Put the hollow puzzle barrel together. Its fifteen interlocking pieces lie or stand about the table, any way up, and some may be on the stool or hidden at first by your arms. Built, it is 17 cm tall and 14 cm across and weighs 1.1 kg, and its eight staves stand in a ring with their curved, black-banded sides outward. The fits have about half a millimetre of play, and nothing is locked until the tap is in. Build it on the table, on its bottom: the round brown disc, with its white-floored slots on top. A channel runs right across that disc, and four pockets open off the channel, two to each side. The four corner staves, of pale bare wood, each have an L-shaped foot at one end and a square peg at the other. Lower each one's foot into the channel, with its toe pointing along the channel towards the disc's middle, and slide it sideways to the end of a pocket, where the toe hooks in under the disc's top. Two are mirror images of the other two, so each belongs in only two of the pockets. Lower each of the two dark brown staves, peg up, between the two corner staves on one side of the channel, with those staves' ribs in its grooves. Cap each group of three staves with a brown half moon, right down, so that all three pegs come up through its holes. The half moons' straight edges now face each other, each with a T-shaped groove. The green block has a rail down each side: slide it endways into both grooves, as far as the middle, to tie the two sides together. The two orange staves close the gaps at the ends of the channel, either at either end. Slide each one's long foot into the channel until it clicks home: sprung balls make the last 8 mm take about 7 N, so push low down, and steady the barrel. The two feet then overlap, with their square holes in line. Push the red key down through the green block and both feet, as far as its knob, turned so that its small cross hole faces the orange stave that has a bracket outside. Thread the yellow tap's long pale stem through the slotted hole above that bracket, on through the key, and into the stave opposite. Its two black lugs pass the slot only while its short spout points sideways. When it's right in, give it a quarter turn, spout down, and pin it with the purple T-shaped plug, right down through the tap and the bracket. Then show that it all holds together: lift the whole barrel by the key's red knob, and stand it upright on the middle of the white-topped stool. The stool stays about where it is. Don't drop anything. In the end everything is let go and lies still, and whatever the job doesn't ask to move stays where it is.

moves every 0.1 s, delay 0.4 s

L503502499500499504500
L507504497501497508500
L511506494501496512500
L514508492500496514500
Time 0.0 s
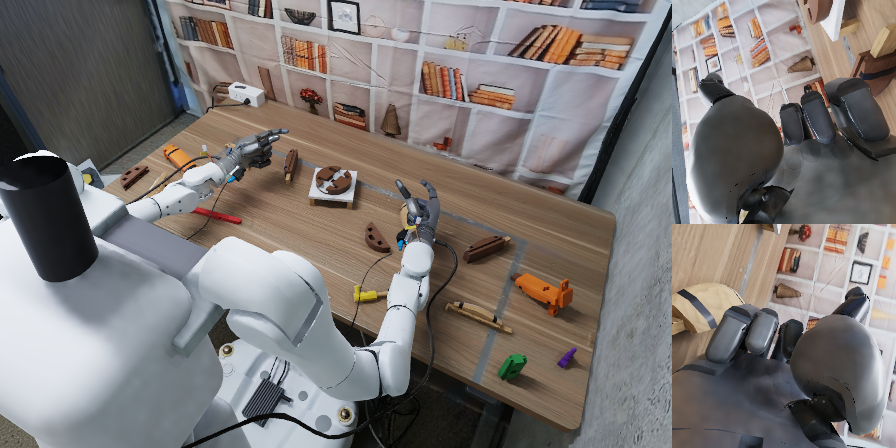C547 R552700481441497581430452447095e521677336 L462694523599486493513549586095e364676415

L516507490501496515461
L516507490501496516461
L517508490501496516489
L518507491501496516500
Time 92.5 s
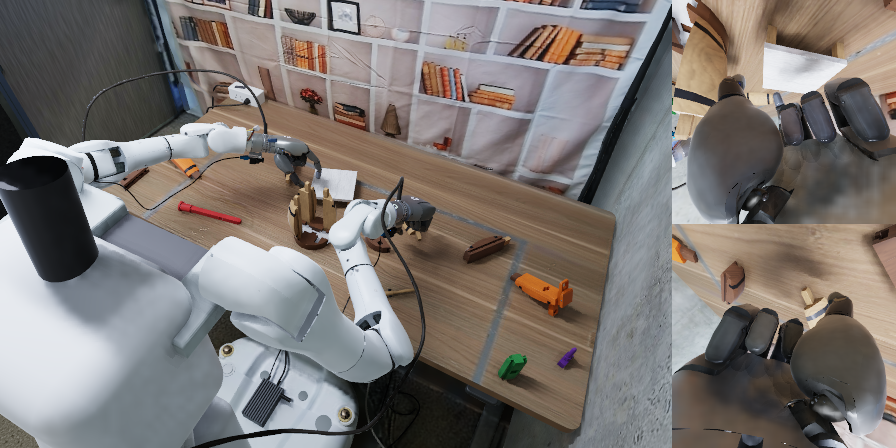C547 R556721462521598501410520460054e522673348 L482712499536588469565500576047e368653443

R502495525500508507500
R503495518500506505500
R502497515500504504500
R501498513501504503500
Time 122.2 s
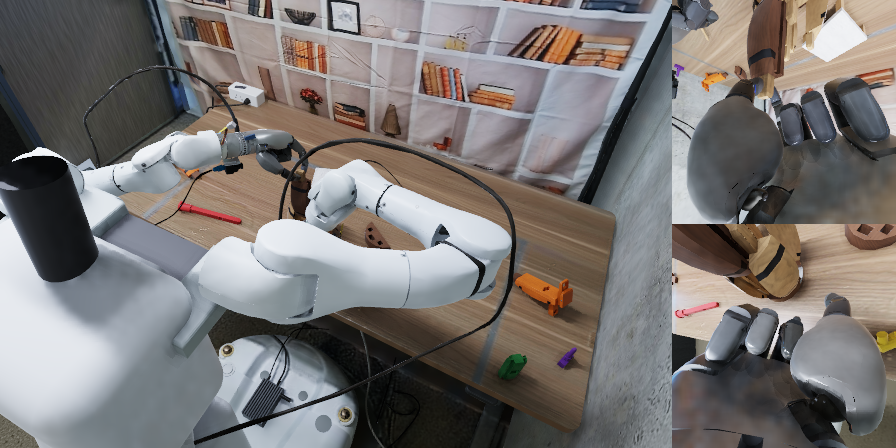C547 R497711434534560572588452498046e555623357 L481671457549586487534496594008e348661425

L498529499
L498529500
L499527499498500501495
L499519499
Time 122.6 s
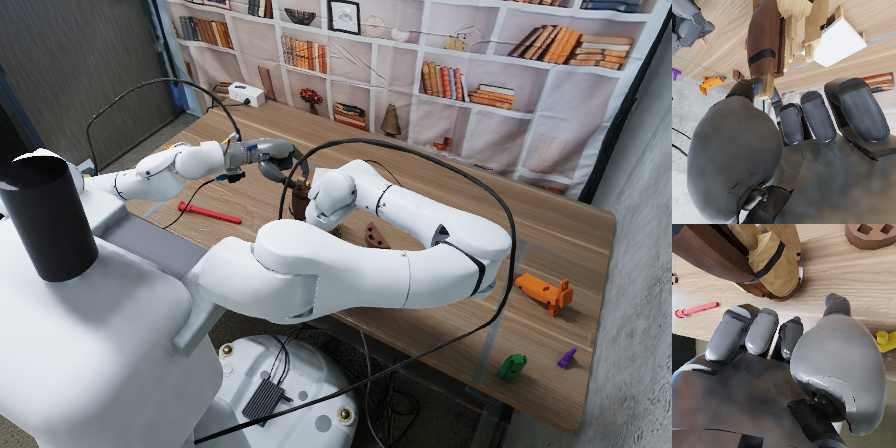C547 R497711434534560572588452498046e555623357 L481680457549586486534496594008e346662422

L500514499
L500514498
L500514498
L500512499
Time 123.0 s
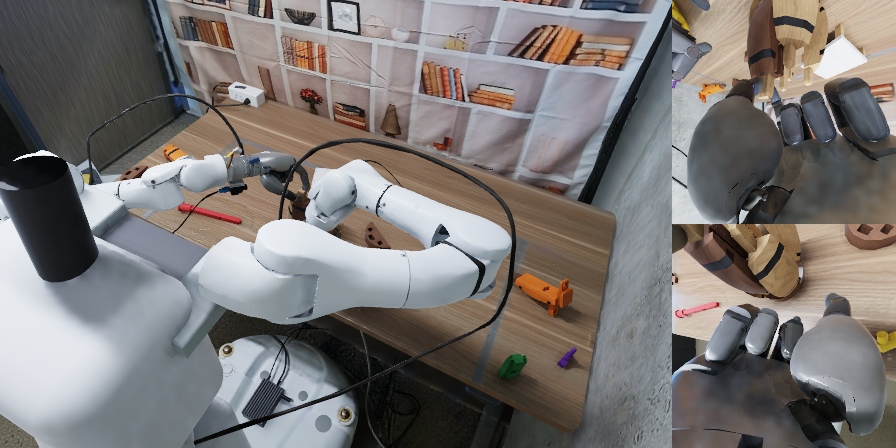C547 R497711434534560572588452498046e555623357 L481689457548587485533498594008e345663419

L500508499
L500507499499500501495
L500507499
L500509499
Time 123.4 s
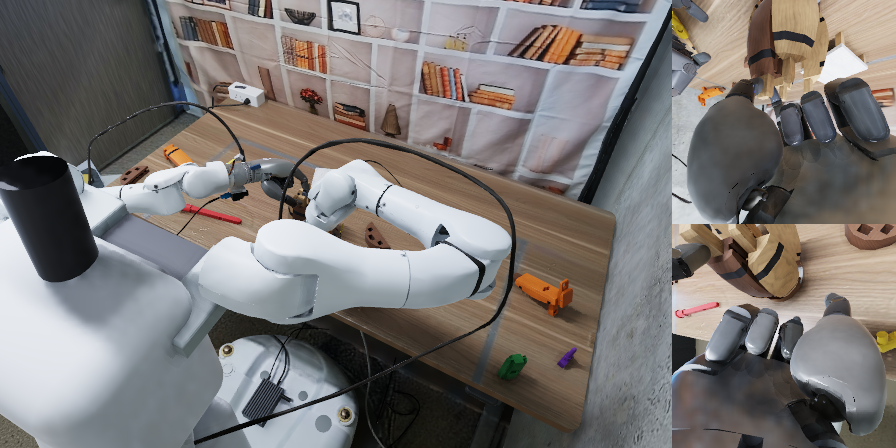C547 R497711434534560572588452498046e555623357 L481694457548587485533498594008e345664418

L501508499
L501506499
L500503499
hold
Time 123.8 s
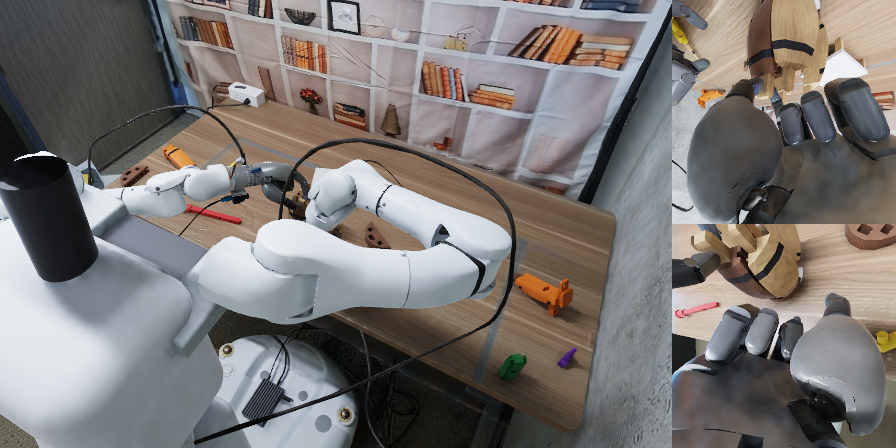C547 R497711434534560572588452498046e555623357 L481696457547587484533499594008e345664417

hold
hold
L501501500499500500521
L500501500499500500521
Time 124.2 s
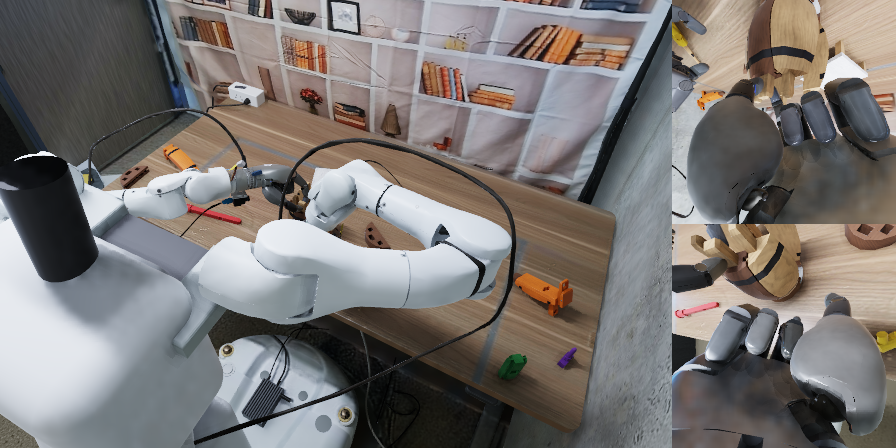C547 R497711434534560572588452498046e555623357 L481697457547587484533499594008e345665417

L500500500500500500512
hold
hold
hold
hold
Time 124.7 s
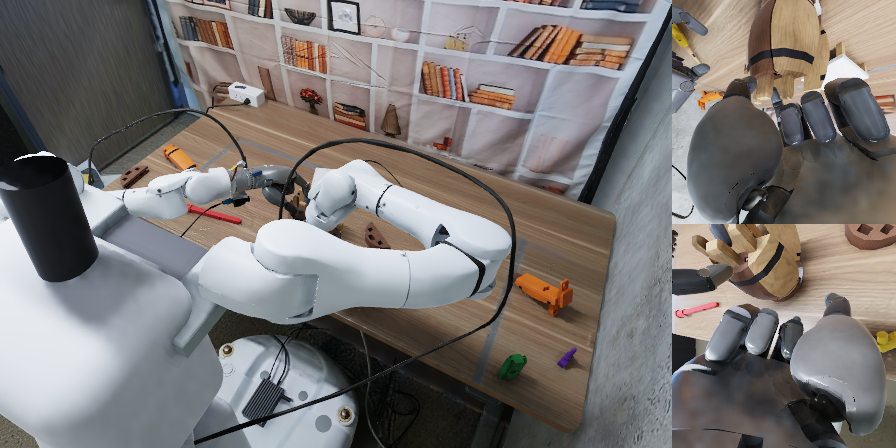C547 R497711434534560572588452498046e555623356 L481698457547587484533500594022e345665417

R513502501502504501509 L499490500
R525503502503507502509 L498481501
R533506501504509503500 L498477503
R534506501504510504500 L498479504
R530506500503509503500 L498484502
R530506501504509502500 L499491502
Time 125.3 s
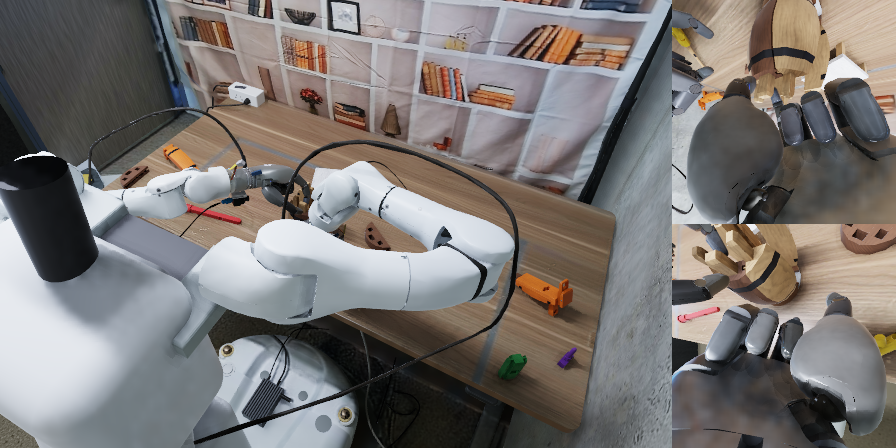C547 R500711435536559572588453494052e556623353 L480696456547587483533500594022e345664417

R533506502505510503500 L499497502
R535506500504510503500
R536507500504510503500
R536506502504510503500
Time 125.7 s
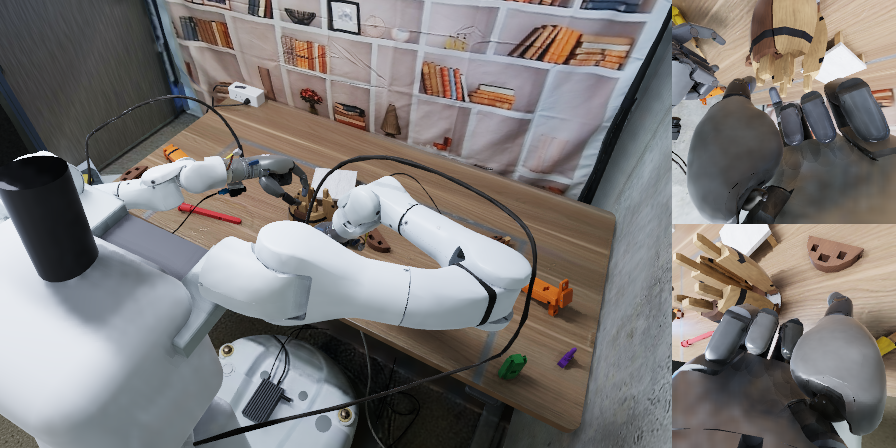C547 R513712437543556571588458480054e558622342 L480689457547587484533500594022e344663419

R536507501504511503500
R535507501504511503500
R536507501504510504500
R535507501504510504500
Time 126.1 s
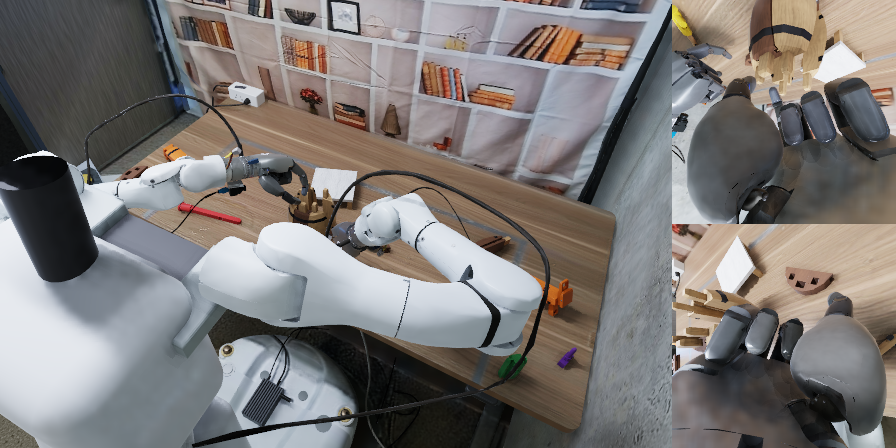C547 R529714438551553567586464463054e558621332 L480689457547587484533500594022e344663419

R536507501504510503500
R535507501504510503500
R535507500504510503500
R535508500504511503500
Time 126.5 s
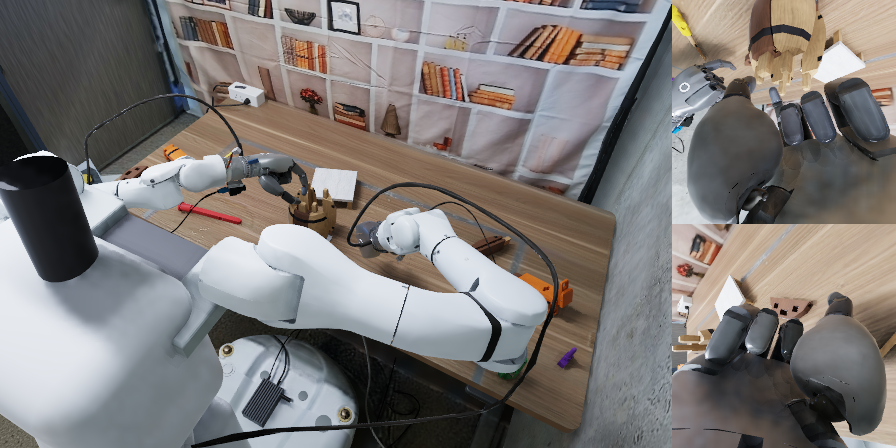C547 R543715440558551563581472448054e558620327 L480689457547587484533500594022e344663419

R536508500504511503500
R535508501504510503500
R535508501505510503500
R535508501505510504500
